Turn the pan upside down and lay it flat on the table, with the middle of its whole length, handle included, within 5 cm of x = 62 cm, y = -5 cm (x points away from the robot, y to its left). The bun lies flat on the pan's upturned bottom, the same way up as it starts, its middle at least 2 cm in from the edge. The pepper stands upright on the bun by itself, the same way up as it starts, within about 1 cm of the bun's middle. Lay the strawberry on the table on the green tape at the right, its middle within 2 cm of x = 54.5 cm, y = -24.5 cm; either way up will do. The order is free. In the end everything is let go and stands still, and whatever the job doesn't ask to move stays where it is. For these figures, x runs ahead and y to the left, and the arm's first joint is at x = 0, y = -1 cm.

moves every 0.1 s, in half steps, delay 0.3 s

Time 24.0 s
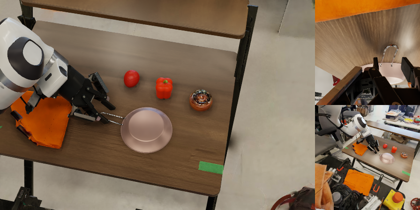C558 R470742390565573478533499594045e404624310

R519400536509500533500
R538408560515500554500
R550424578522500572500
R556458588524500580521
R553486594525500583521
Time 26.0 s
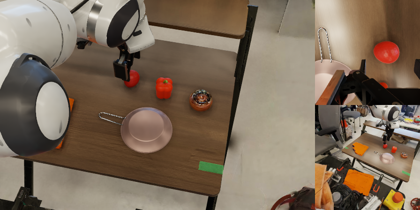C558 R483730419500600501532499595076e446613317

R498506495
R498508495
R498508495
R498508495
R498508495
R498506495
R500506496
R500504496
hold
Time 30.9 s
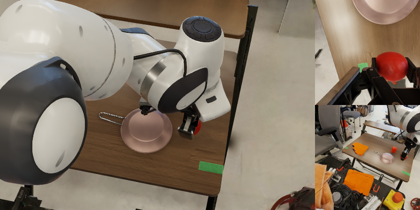C558 R523726369501600499535501594045e458588303

R506564464502494501490
R503556486
R506542501
R510528510
R516518516
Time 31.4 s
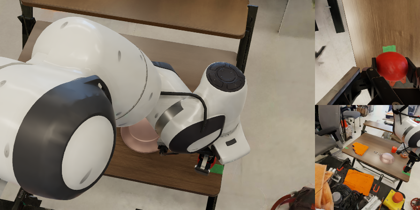C558 R530737354500600499535501594045e465589302

R518514517
R516508511
R512504507
R510500503
R508498502
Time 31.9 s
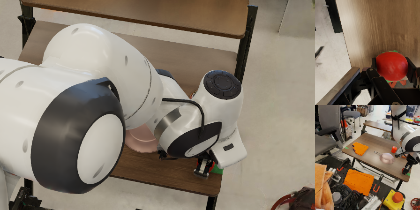C558 R531743355500600499534501594045e466594305

R506496501
R503496499
hold
hold
hold
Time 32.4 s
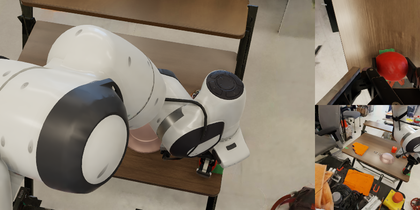C558 R532743356501600500533500594045e467595305

R499498497499498502532
R499496497499500502532
R499496497499500502532
R499496497499500502523
R499476497499500502514
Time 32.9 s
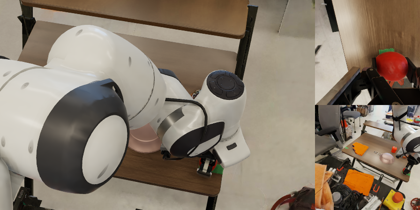C558 R532743356500600500533500595050e467595305

R499458497
R497424514
R495394529498500499500
R489402574494500494511
R483424612491502491511
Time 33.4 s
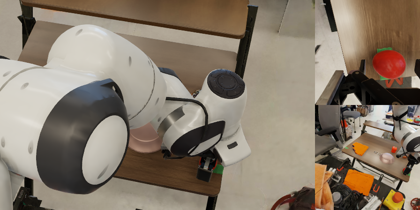C558 R533742357501600501533499595077e467595305

R478458641491504488508
R485486654488504484500
R499506650487504482500
R509516645486504481500
R516526623487504482500
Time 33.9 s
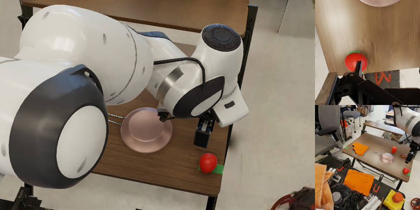C558 R529727378503600502531497595088e462595306

R518532606486504483500
R519536572488504484500
R519540545491504488500
R518530521492504489500
R517516507493504492500
